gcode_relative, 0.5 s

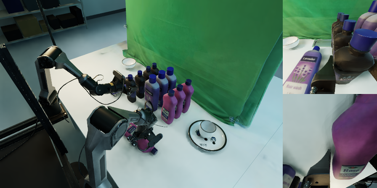R 272 -164 17, -5 27 -96, -99 -13 1, 85. L 416 95 124, 94 0 -33, 0 -100 0, 76. Camera -8 -550 771, 45 58 -68, 79 -61 0

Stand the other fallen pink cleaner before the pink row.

T1 G91 G1 X0.2 Y-1.2 Z-1.0 A-0.1 B0.3 C-0.1 S37.7
T2 G91 G1 X2.3 Y-0.2 Z5.2 A-0.1 B-0.9 C0.3 S99.2
